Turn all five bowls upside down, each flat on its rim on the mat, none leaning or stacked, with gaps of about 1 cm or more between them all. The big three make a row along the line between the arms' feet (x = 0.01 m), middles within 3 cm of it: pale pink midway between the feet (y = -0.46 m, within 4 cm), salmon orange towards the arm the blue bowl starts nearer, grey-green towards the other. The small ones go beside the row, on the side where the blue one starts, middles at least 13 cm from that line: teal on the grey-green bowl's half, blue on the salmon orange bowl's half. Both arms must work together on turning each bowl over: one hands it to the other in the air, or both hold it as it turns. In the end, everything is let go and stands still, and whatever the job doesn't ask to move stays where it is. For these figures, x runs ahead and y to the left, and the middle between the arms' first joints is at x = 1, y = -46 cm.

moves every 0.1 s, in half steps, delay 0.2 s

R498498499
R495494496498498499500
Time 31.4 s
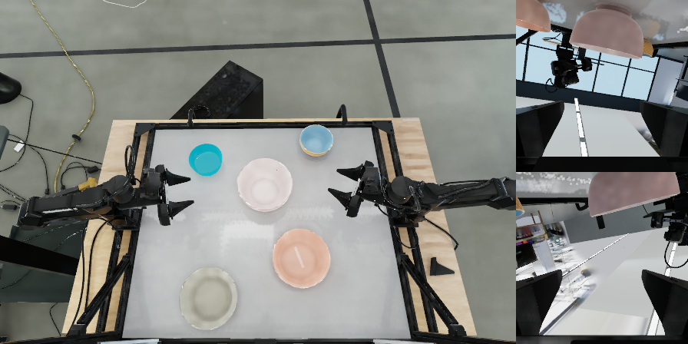C565 R551714342411516542455476414080 L446712334596519521475522594080

R492484494497498498500
R489476491495498496500
R480470487494494495500
R474462485494494495500
R466458481492494494500
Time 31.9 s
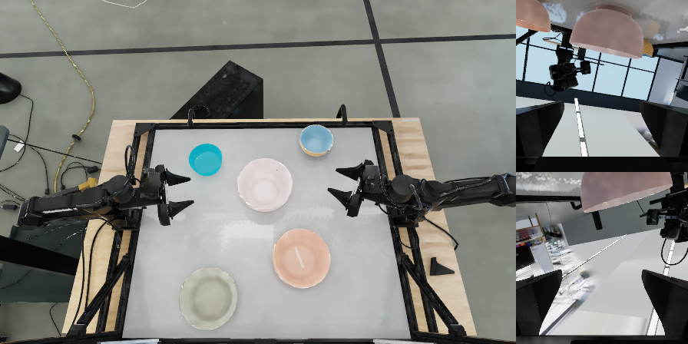C565 R548709341410518540457474414080 L446712334596519521475522594080

R458456475493494492500
R450454473492494491500
R439458468490492490500
R429460465490492490500
R421466458489492489500
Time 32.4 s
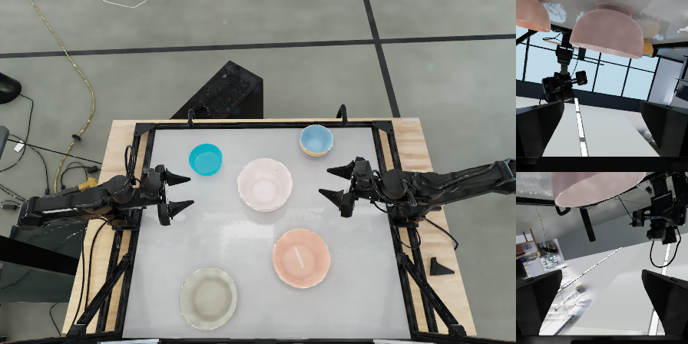C565 R537698335410527533460471413080 L446712334596519521475522594080

R415472453489492489500
R407482447489492489500
R402492441490492487500
R400502437490492487500
R399514434490494487500
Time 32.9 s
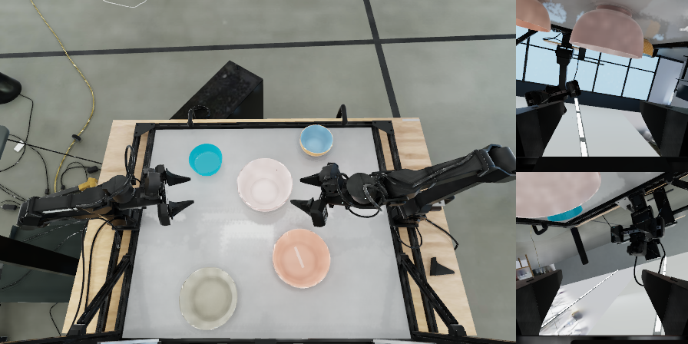C565 R515693322411541523463467413080 L446712334596518521475522594080

R400524430490494487500
R404536428490494487500
R410546424493494487500
R415554426493494487500
R423558427493494487500
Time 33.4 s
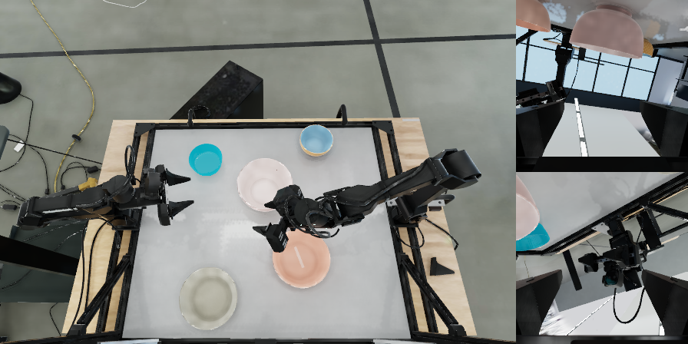C565 R490701305416552515463464414080 L446712334596518521475522594080

R435562431493496489500
R444566436495498491500
R451564439495498491500
R459560448496498492500
R469554458498498493500
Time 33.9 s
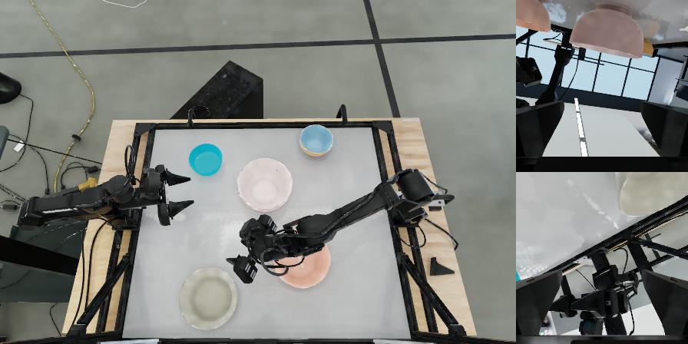C565 R474717288421561509462463415080 L446712334596518521475522594080

R477544467498498493500
R485534473
R491520485
R498510493
R500500497
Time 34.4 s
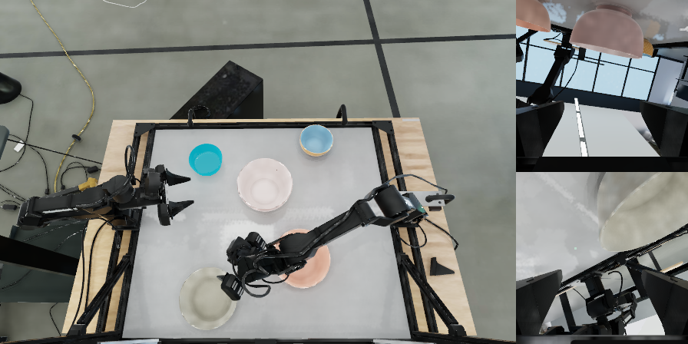C565 R469727280424565507462464415080 L446712334596518521475522594080

hold
hold
hold
hold
R493512499501500498460
R490520497500500500460
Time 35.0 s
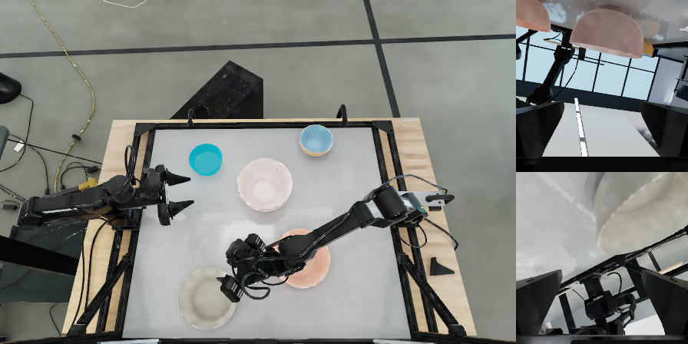C565 R469727280424564507462464415080 L446712334596518521475522594080

R488524496500500500470
R489520494498500499489
R490518497
R491516495
R495512496
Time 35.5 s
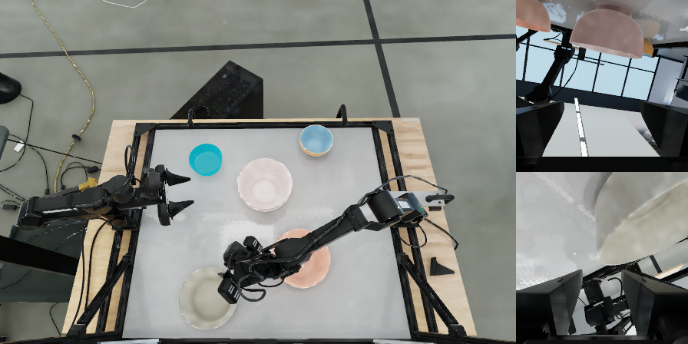C565 R466732279424565507461464415038 L446712334596518521475522594080

R495510496
R492510497
R492512497
R494510498
R495508496
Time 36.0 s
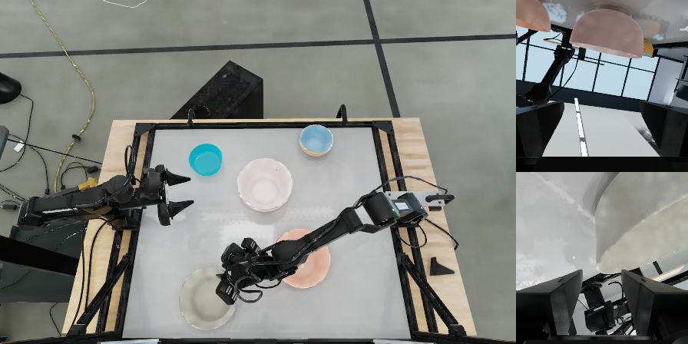C565 R465735279424565507461464415038 L446712334596518521475522594080

R497510498
R495510496
R494506498
R496506499
R497508498
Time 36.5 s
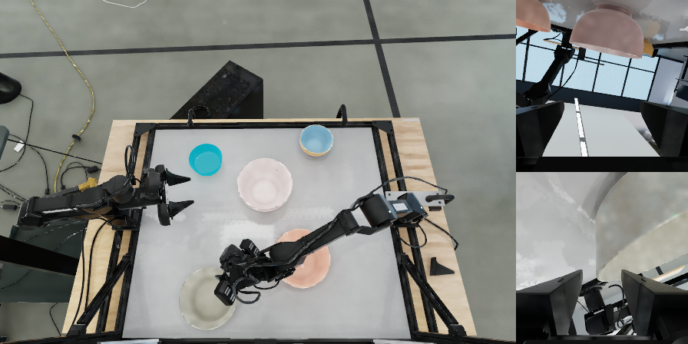C565 R463737278424565507461464415038 L446712334596518521475522594080

R495510496
R495508496
R495506496
R497508498
R497508498
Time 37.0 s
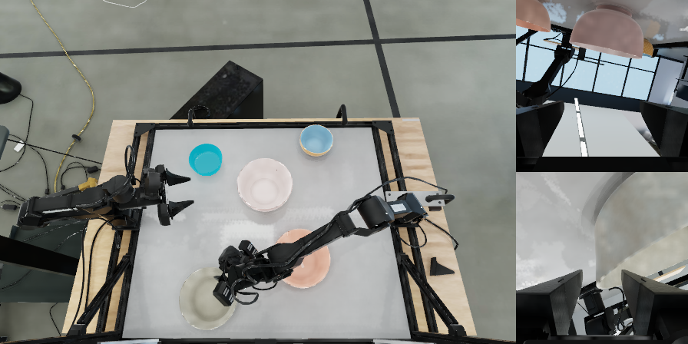C565 R462739278424565507461464415038 L446712334596518521475522594080

R497502498
hold
hold
hold
hold
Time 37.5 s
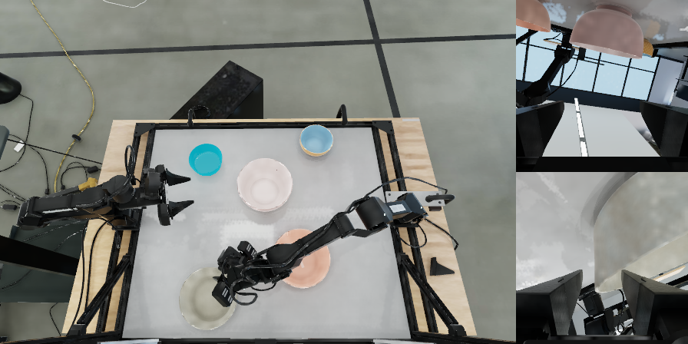C565 R462740278424565507461463415038 L446712334596518521475522594080

R500500500500500500461
R501502498500500500461
R501502498500500500474
R501500498500500500493
R500498500500500500494
R500500500500500500494
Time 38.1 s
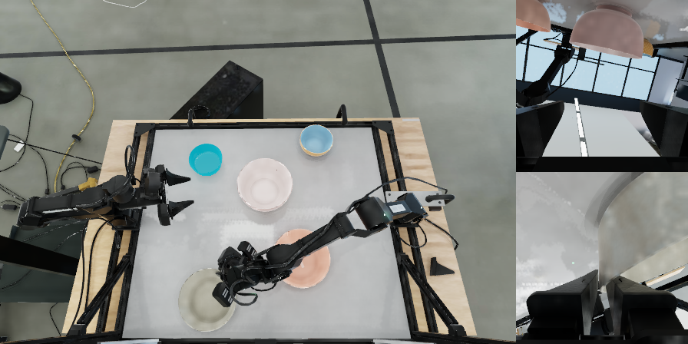C565 R462740278424565507461464415006 L446712334596518521475522594080

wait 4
R502488501
R502476501
R500468500
R498466499
R498466499
R500466500
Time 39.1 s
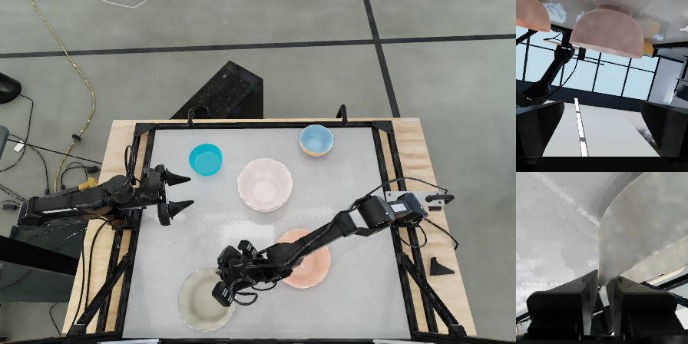C565 R462736278425565507461464415006 L446712334596518521475522594080

R500464500
R500472500
R498484499
R498494499
hold
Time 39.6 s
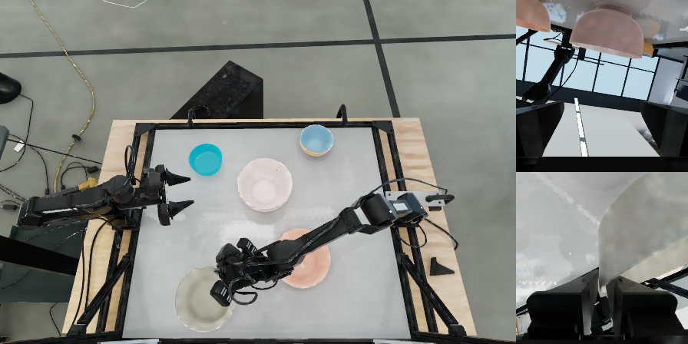C565 R462729278425565507461464415006 L446712334596518521475522594080

hold
hold
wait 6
R511496506489502494494 L503502490512508507460
R520492510477504490494 L506502479523518516460
R523490516471508488494 L507502472529524518470
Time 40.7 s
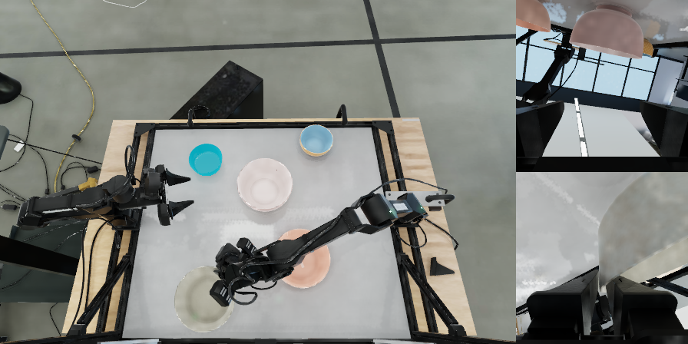C565 R463729278425566506460463416006 L446712334596519520476520595069

R523490516471510488494 L507502472529524518490
R525490517470510487494 L507504472528524517500
R526492515470508487494 L508502473529524515500
R524490511470508487494 L508504473529526515500
R525492514471510485494 L507502472529528515500
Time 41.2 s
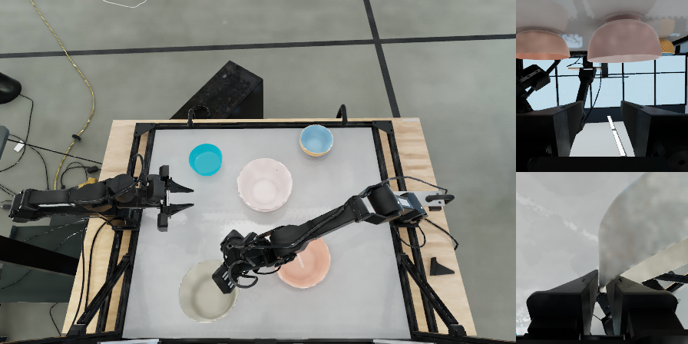C565 R469726282433574494449448432006 L448713326595530506496493600039

R525492514470512484494 L505504474527528514500
R526490513470512484494 L507502472527528511500
R525490514470512484494 L507502472527528511500
R526490513471510482494 L507502472527530511500
R515494510483506489494 L504502482515518507500
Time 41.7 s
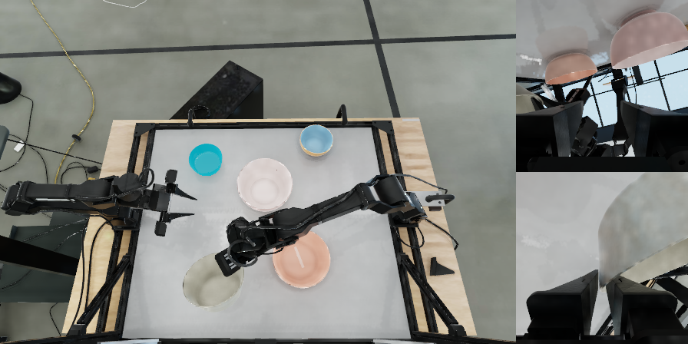C565 R475723285441579481435440453006 L450714319591541493521469593039

R515494510483508489494 L504502482516518505500
R520492510475510486494 L504504478519524508500
R523490513471514482494 L507500472525530507500
R522492514475512483494 L505502474521530506500
R517494508481508488494 L504502482515520504500
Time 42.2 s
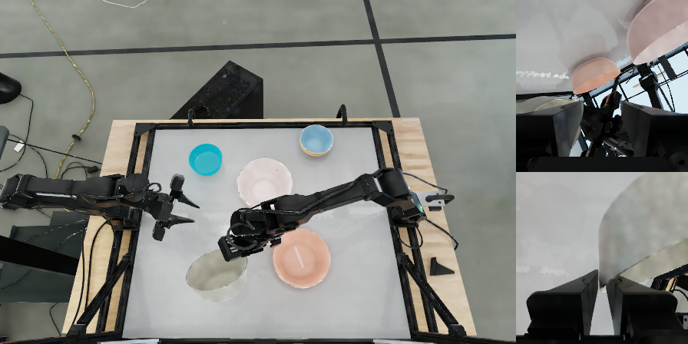C565 R479721289449580469424441472006 L451714313585549482542456579039

R517494508483508489494 L504500485513518503500
R515494510483508489494 L504500482513520503500
R517494508481508488494 L505500484514520501500
R511496506489506491494 L503500490510514500500
R511498506489506491494 L502500491509512502500
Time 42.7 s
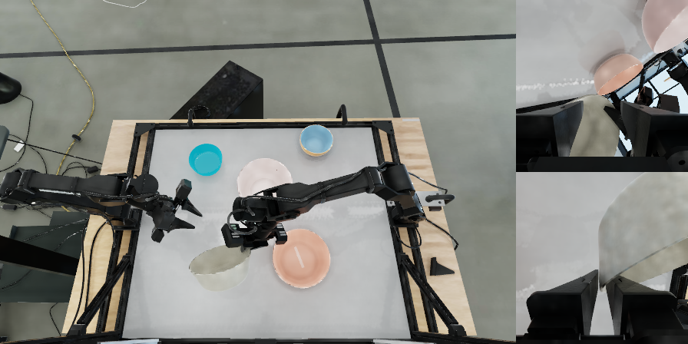C565 R483719291454580461417446487006 L452716309579555474557448564039

R510496503489504491494 L501500488509514502500
R511494506486506492494 L501500486510516500500
R511496506488506493494 L503500487509514502500
R509496505491506493494 L503500490507512501500
R509496505492504494494 L502500491507510501500
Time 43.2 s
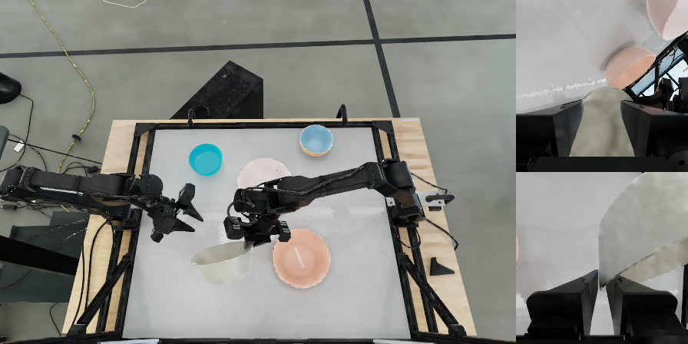C565 R486718292457579456413451497006 L452716306576558469564444553039

R508496503492504494494 L502502491507510501500
R508498503491504493494 L502500491507512501500
R508498506491504493494 L502500491506512499500
R508496506491504493494 L502500491504512501500
R508498506491504493494 L502500491506510502500
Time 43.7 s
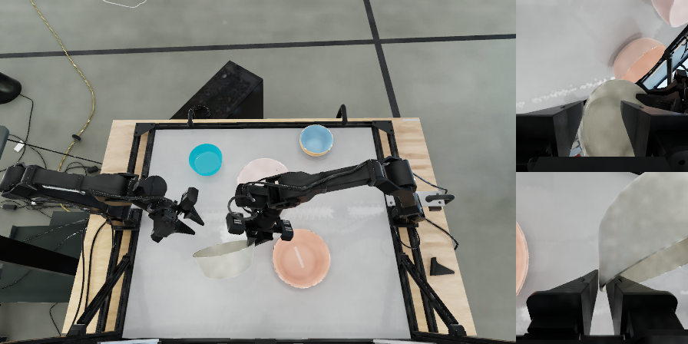C565 R487717293460578451410456504006 L452716304572560465569442543039

R508498503492504497494 L501500493506510499500
R508496503492504497494 L501500493506510499500
R508496503492504494494 L502500491506510499500
R506494502491504493494 L503500490506510499500
R505498504494504495494 L502502494504508501500
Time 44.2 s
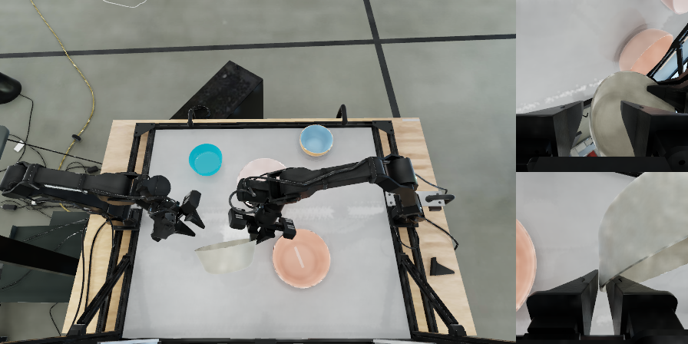C565 R489717294461576448409460510006 L453716302569561462572440535039

hold
hold
hold
hold
hold
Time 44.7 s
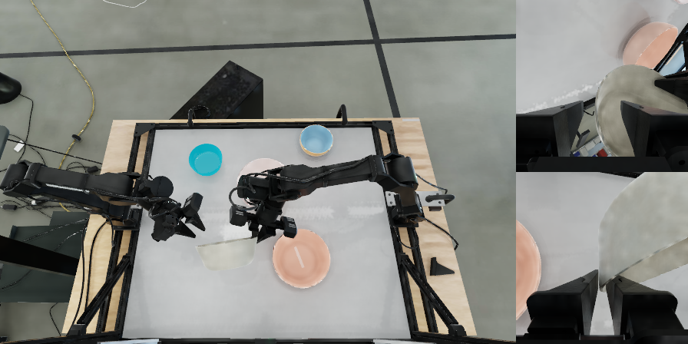C565 R490716295462575446408463513006 L453716301568562461573439531039

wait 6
L505504491
L511508483500498503500
L514508483
L514508485
L511508486499500502500
L510506485
L507504491
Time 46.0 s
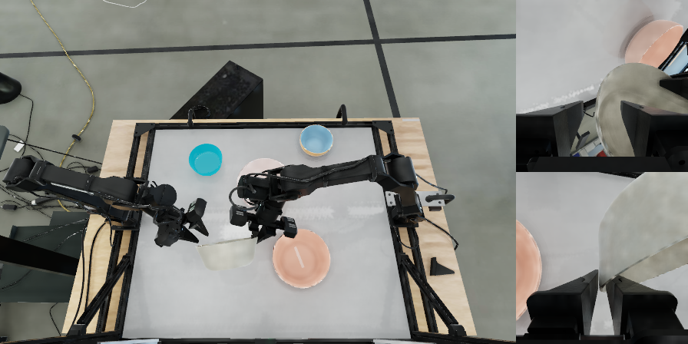C565 R490716295462575446408463513006 L456718297567563461574441531039

L506504492500498503500
L508504493
L507504491
L506504492
L506502492
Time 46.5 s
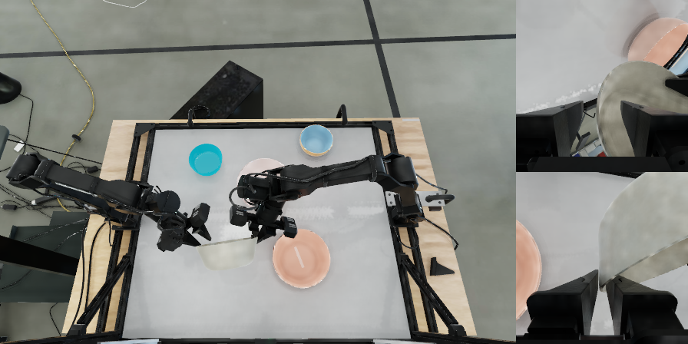C565 R490716295462575446408463513006 L458719295566564461575442532039

L505502494
L505504494
L506504492
L506504492
L506504492499498502500
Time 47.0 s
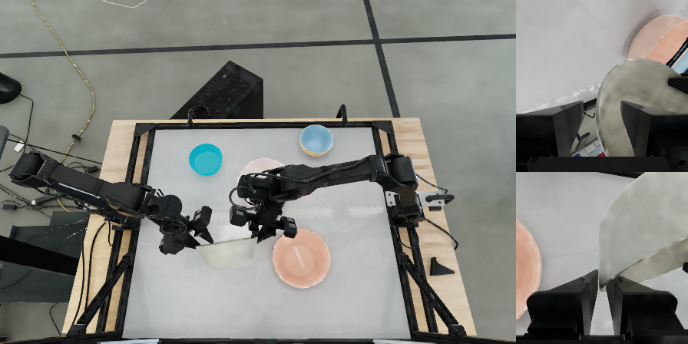C565 R490716295462575446408463513006 L459720293566564461575442532039

L505502494
L507502495
L507502495
L507502495
L504502495
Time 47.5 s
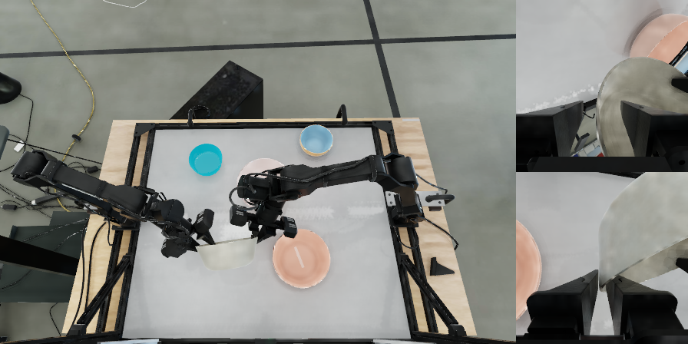C565 R490716295462575446408463513006 L460720291566565461575443533039

hold
hold
hold
hold
hold
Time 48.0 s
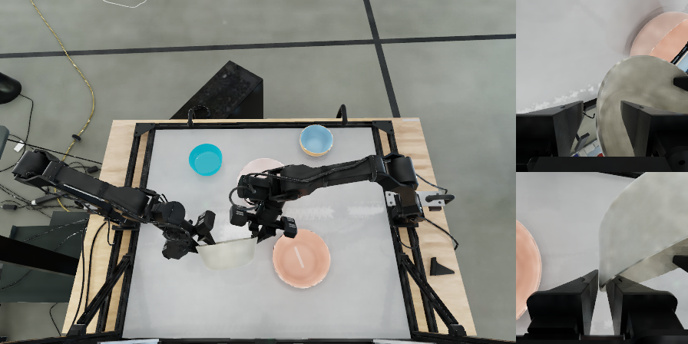C565 R490716295462575446408463513006 L461721290566565461575443533039

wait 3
L500500500502500501462
L499500502502500501462
L500498500500500500475
L502498501500500500494
L502498501500500500494
L502496501498498499494
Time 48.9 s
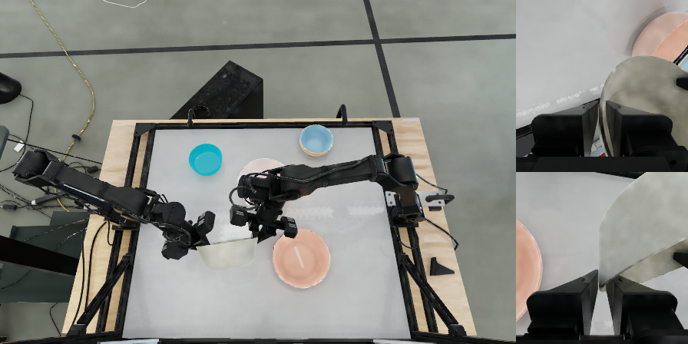C565 R490716295462575446408463513006 L460721290565565461576443532007

hold
hold
hold
hold
hold
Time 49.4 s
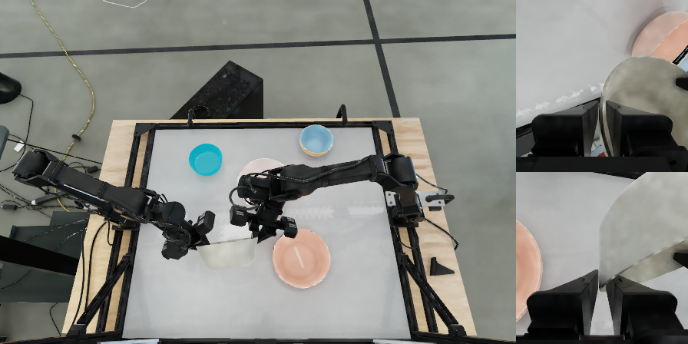C565 R490716295462575446408463513006 L460721290565565461576444532007

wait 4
R500500500500500500532
R500500500500500500532
R500500500500500500525
R501502498498500499507
L498502496
hold
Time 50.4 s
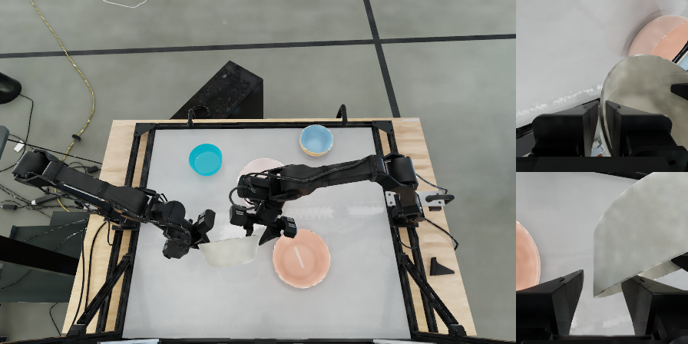C565 R490716295461575446408462513037 L461721291566565462575443534006

hold
hold
hold
R505494509
R508486519
R511482521
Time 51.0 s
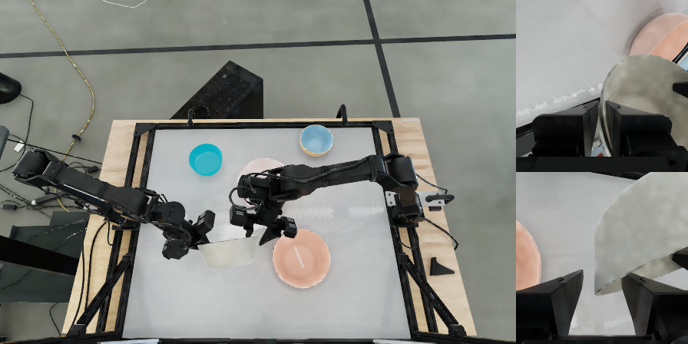C565 R490716295462575446408463513037 L461721290566565462575443533006

R511480521
R510480520
R510482520502498501500
R508480522
R508482522
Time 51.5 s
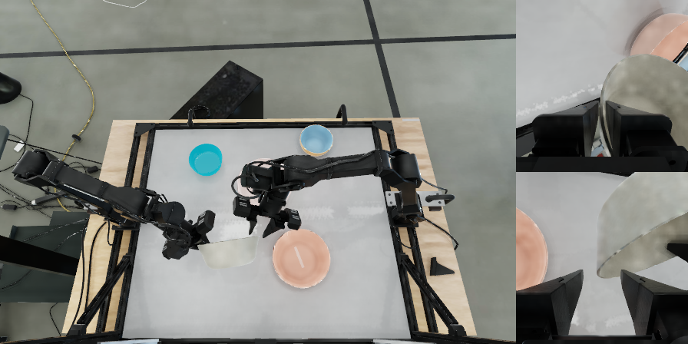C565 R493711300462575446408463513037 L461721290566565462575443533006

R515488520507494508500 L502498501500498500495
R522496517513488513500 L500500503500496503495
R522500514513488513500 L500498503499494502495
R521504512515486517500 L502498504493482505495
R523510510520482520500 L501500508490468513495
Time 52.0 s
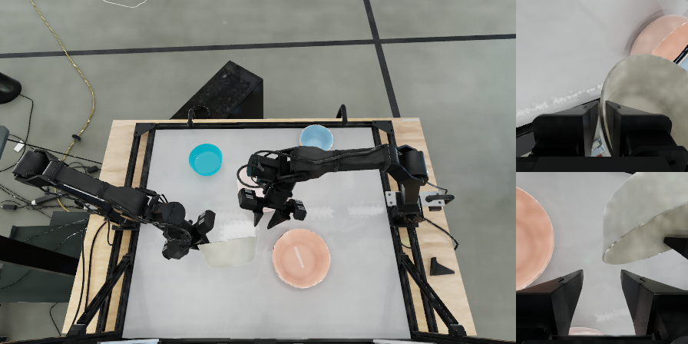C565 R497709305461576448410456504037 L461721291566566463575444535006

R515508507513488513500 L502498507493476509495
R515508504513488513500 L501498508492476507495
R519510505516484518500 L501498511491470508495
R513510505515488514500 L502498507492476507495
R515510504515488514500 L503498510493474505495
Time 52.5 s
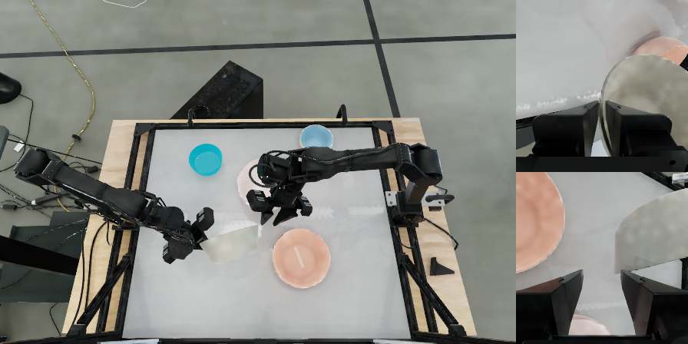C565 R502711307456576453418445487037 L461721292568568473569453555006

R519510505516484518500 L501500508491468505495
R515510504513488513500 L502498507492476504495
R513508503515488514500 L502498507492476504495
R519512505519486518500 L501498508490470503495
R513510503516488512500 L499498507493476502495
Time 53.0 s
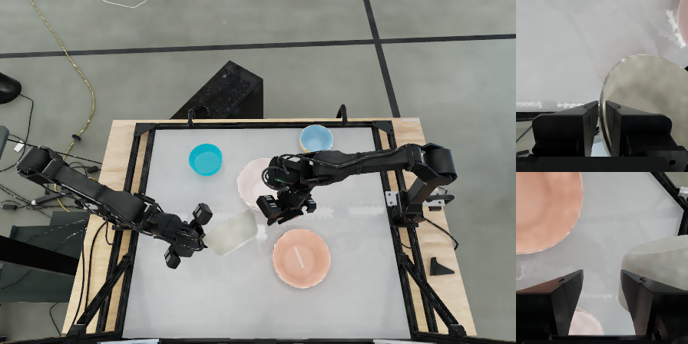C565 R505713308452576457426438473037 L462720294570570483558459571006

R514510501516486512500 L501500508493474502495
R518512504518484516500 L501498508490468503495
R515512504514488511500 L499498507492476501495
R513510503516488512500 L501498508491476498495
R519512502519486518500 L503498510491468498495
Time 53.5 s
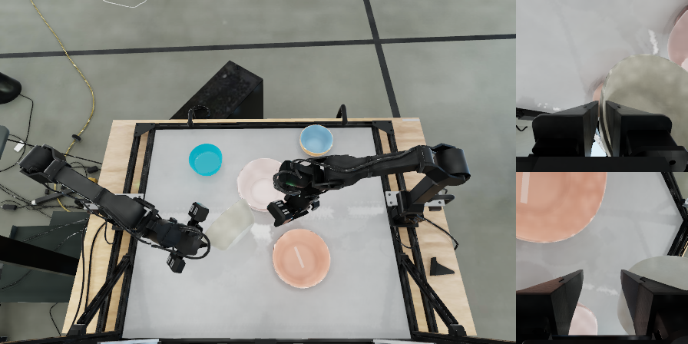C565 R509716308448576461440435453037 L462720296571570495538467586006

R514510501516488512500 L502500507493474499495
R515510504514488511500 L501498508491476498495
R518512504519486515500 L501498508490470497495
R513512503516490512500 L499498507492476497495
R513510503516488512500 L501498508491476495495
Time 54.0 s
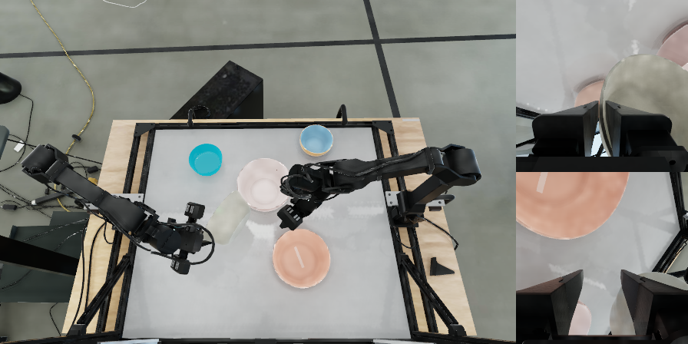C565 R514719308443575465453436439037 L463720298572569506517474595006

R519512502519486515500 L501500511489470494495
R514512501515490510500 L502500507492476494495
R514512501517490511500 L502498507492476494495
R518512504522486514500 L503498510491470493495
R513510503515488510500 L501498508492476494495
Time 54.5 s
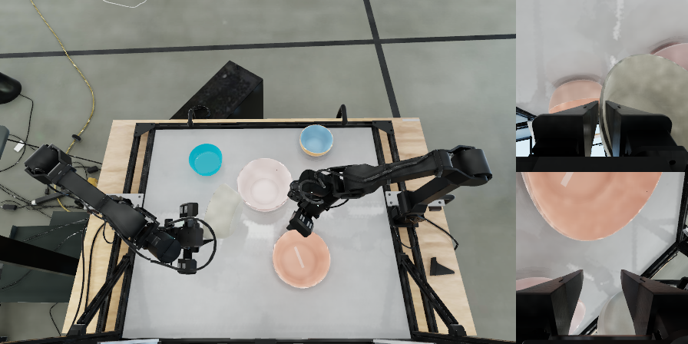C565 R517721309439573470465441427037 L463719300573567516497480598006

R513510503515488510500 L503498510492476491495
R519512502519488515500 L503500510490472487495
R515510504516490512500 L501500508492478491495
R515510504517490511500 L503498510492478491495
R518512504521488512500 L504500511490472487495
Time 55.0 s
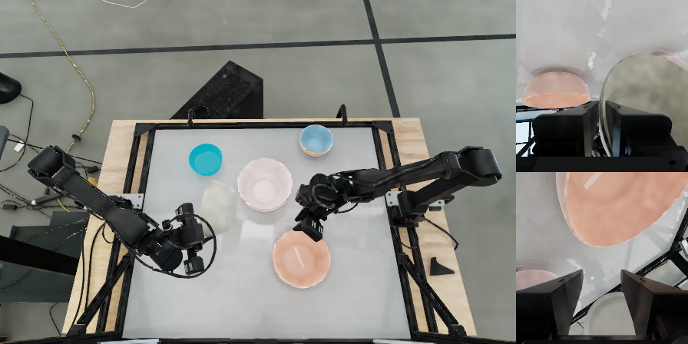C565 R522725309434571474481451415037 L464719302573562527473491596006

R514512501517490508500 L504500508491476488495
R514510501517490511500 L503498510491478488495
R518512504520488513500 L504498511491474485495
R513510503515490510500 L504500508491478488495
R510508503512492507500 L504500508494482488495
